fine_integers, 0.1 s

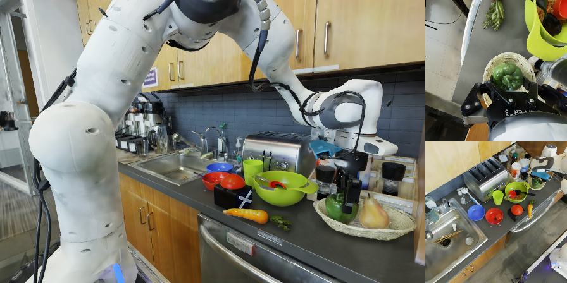R 534 -343 74, -3 6 -100, 93 37 0, 78. Camera -118 -438 382, 73 66 -19, 67 -74 -4
53352,-34252,7367,-17280,-25566,-517,7764

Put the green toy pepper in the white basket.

53296,-34277,7384,-17321,-25568,-483,4190
